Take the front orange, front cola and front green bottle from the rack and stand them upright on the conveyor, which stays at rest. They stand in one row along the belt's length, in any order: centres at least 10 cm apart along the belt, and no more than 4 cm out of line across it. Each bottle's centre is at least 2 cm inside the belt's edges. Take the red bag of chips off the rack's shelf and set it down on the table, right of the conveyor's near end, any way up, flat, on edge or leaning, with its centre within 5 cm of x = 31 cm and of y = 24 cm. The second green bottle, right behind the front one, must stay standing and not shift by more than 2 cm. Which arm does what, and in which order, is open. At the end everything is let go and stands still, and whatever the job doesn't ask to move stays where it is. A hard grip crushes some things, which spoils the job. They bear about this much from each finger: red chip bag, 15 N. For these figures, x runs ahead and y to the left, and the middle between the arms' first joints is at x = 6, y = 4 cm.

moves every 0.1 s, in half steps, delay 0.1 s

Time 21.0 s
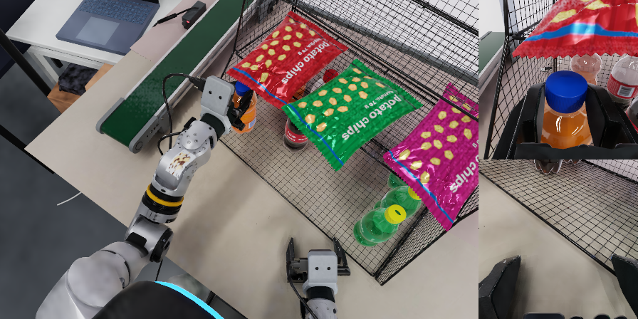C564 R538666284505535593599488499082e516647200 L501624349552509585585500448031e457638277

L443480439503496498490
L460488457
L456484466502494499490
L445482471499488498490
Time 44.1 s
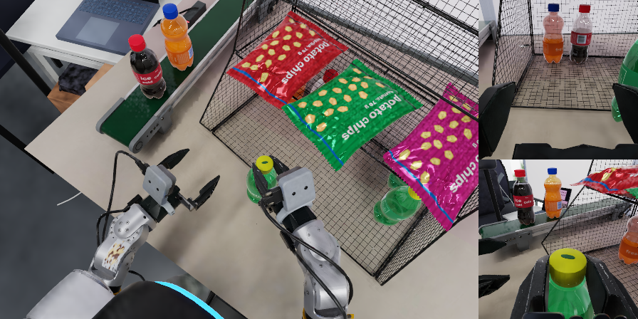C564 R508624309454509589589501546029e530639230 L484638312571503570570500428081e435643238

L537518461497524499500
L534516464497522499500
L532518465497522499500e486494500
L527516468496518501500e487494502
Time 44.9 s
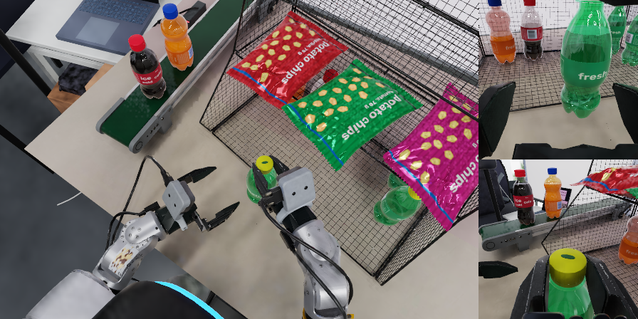C564 R508624309454509589589501546029e530639230 L494641303584504554554501416081e432642239

L512510485497508499500
L512510485496508501500
L510508486496508501500
L508508487497506499500
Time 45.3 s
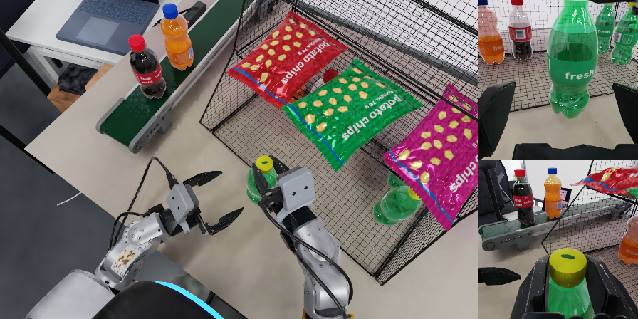C564 R508624309454509589589501546029e530639230 L496641301587504548548501413081e432642239

L504508492
L502506496
L499506498
L499506498
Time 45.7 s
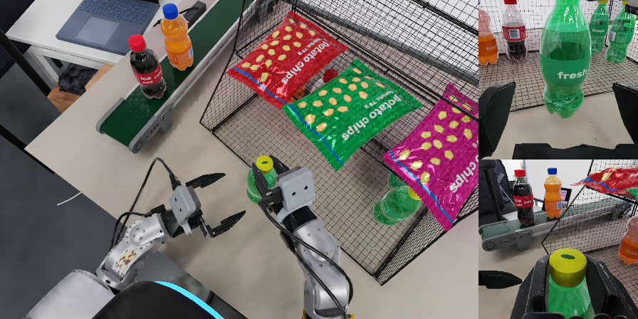C564 R508624309454509589589501546029e530639230 L497642300588504547547501412081e432642239

L499504498
L499504498
L499504498
L499504498
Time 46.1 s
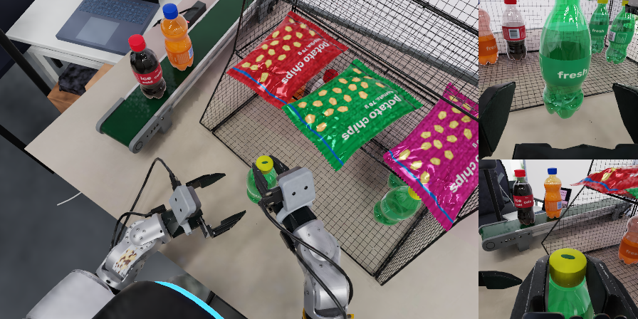C564 R508624309454509589589501546029e530639230 L497642300588504547547500412081e432642239

hold
hold
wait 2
L522500512
L543500522
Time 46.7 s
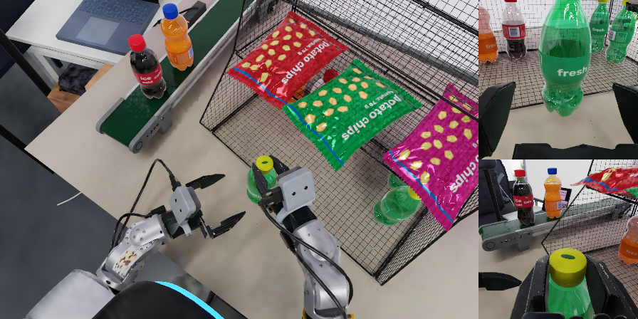C564 R508624309454509589589501546029e530639230 L497642300588504547547500412081e433642240

L539504520
L534508516
L534506516
L537502516
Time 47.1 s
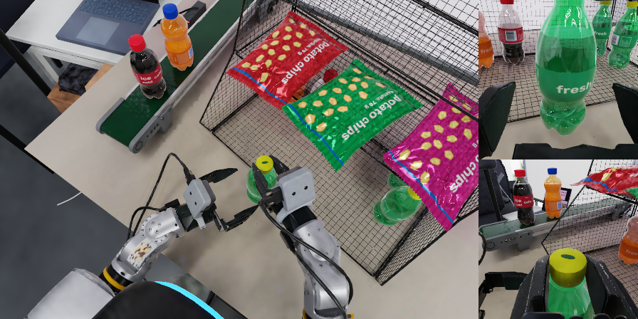C564 R508624309454509589589501546029e530639230 L504642303588503547547499412081e437645244

L532506515
L518504510
L515502509
L514500507
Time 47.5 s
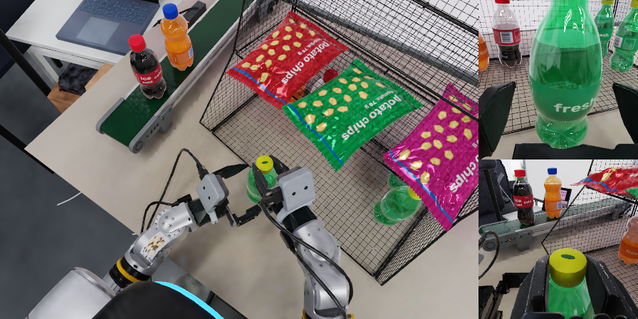C564 R508624309454509589589501546029e530639230 L509643306588504547547499412081e441646248

L518500510
L517500508
L518498510
L518498510
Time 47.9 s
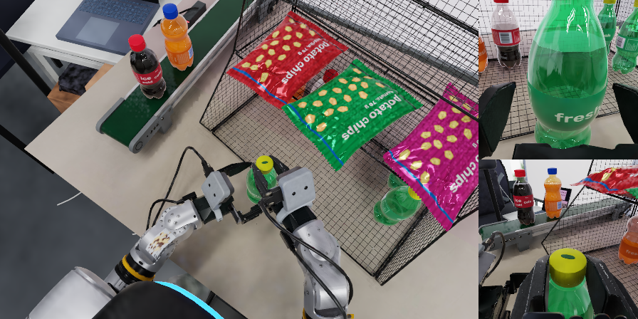C564 R508624309454509589589501546029e530639230 L511643307588504547547499412081e442646249

L513498506500500500460
L507498503500500500460
L506496501500500500460
L504496502500500500460
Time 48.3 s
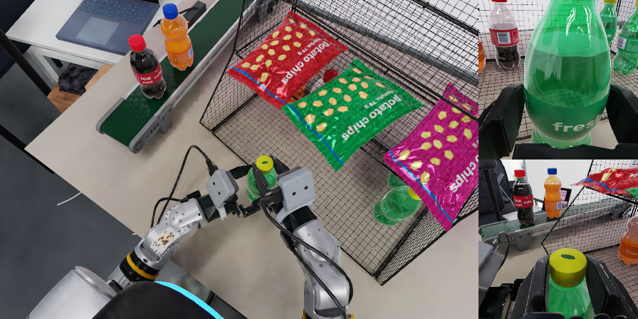C564 R508624309454509589589501546029e530639230 L513643308588505547547499412061e444647251

L504496502500500500460
L504496502500500500460
L503496501
L501496502
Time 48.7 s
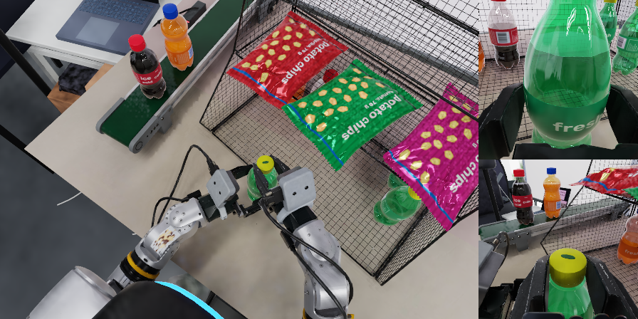C564 R509624309455509589589501545029e530639230 L513643308588505547547499412061e444647251

L501496502
hold
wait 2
R497500499500498500525
R497500499500498500525
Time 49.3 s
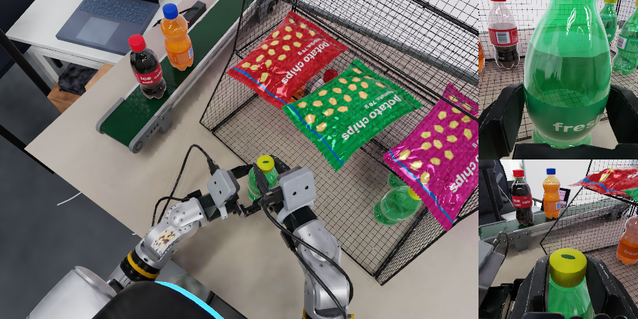C564 R509624309455508589589500545031e530639230 L513643308588505547547499412061e444647251

R497502499500498500521
R502512499 L502492496
R502512499 L502492496
R504510499 L501494497
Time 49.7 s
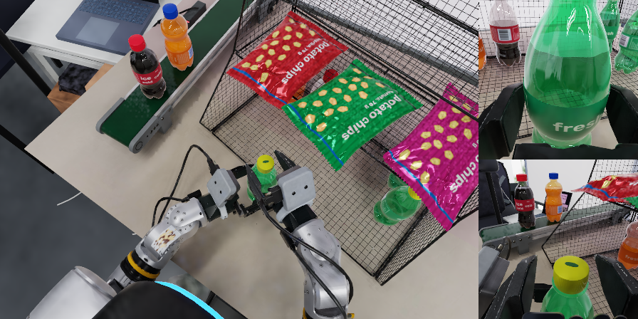C564 R508623309454507588589500546053e530639230 L513644308588506548548499412061e444647251

R503508501
R516504473
R529500445
R535492426
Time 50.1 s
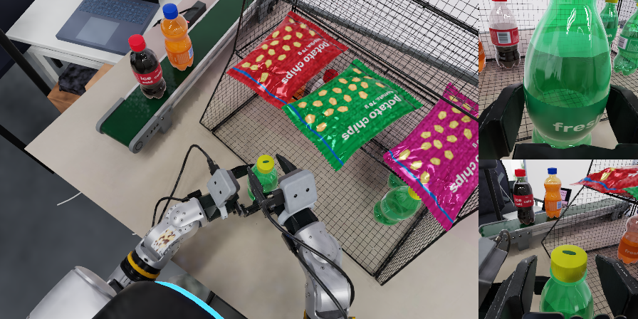C564 R511625305455509589589501545053e531640226 L513643308588505547547499412061e444647251

R533486426506504501500 L490496507500496500490
R535490426508508502500 L479490511500492500490
R535494426511510502500 L470488517500486500490
R527490446511506502500 L477494515500488500490
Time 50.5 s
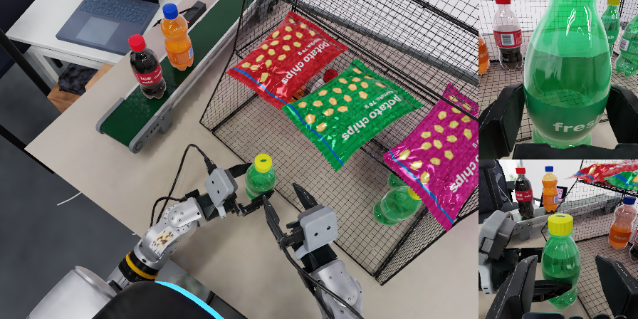C564 R517626292458507591591502542053e531642214 L511642309586505550550499414061e443647250

R526488449513506501500 L460486524500480500490
R529494445511508502500 L443480533498472501490
R526498449508510502500 L441478534498472501490
R515490471509504499500 L438476533498472501490
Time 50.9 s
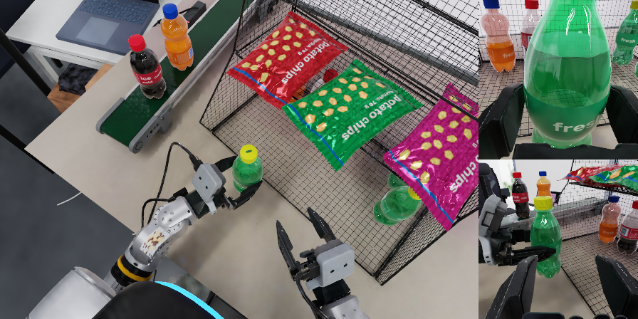C564 R521626284462503593593502538053e529643204 L504639313580505560560500420061e442646249

R505490489 L435476536498470501490
R501496497 L437480534498470501490
L437480534499470498490
L430478536497468499490
